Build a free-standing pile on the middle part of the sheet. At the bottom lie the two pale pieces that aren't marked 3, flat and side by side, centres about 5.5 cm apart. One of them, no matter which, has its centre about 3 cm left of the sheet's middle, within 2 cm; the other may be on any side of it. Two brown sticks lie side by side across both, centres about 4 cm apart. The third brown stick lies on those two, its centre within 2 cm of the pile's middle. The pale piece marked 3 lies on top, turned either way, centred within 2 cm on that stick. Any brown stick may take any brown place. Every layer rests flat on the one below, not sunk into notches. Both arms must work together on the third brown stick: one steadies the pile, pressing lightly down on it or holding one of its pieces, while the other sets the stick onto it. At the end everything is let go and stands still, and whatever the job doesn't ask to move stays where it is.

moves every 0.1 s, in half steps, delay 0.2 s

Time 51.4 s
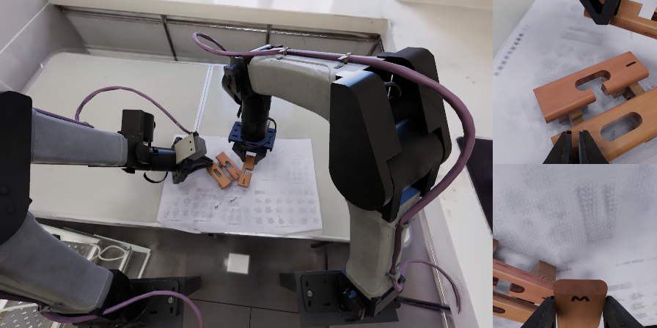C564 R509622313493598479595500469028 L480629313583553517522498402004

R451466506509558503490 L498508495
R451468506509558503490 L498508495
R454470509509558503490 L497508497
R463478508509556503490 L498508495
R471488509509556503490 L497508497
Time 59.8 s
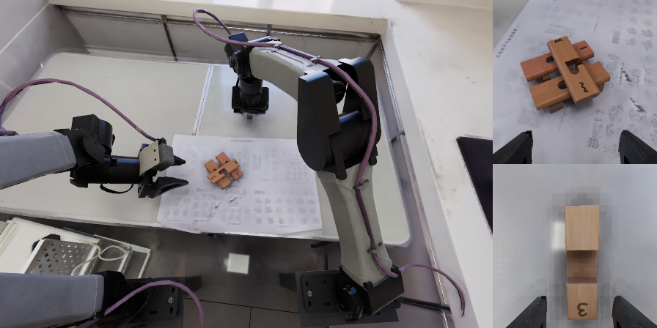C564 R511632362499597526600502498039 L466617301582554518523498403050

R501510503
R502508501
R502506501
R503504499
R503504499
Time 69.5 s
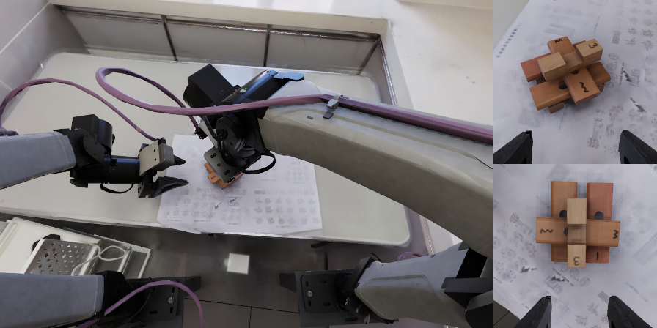C564 R498605305480596518574502567033 L466617301582554518523498403050

hold
hold
hold
hold
hold
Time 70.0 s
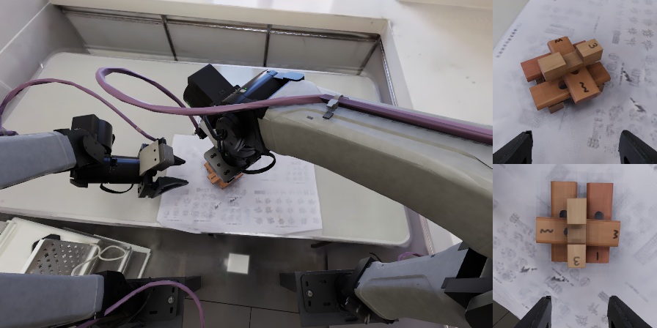C564 R498605305480596518574502567033 L466617301582554518523498403050

hold
hold
hold
hold
hold
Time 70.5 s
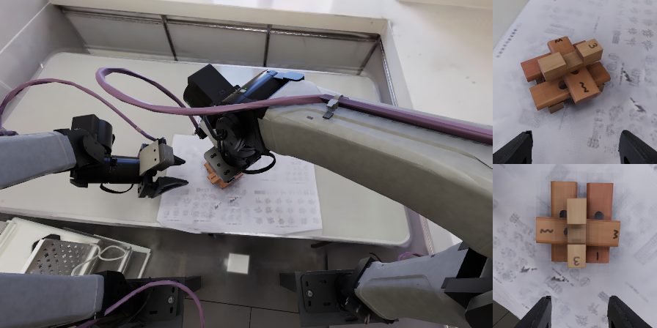C564 R498605305480596518574502567033 L466617301582554518523498403050

done
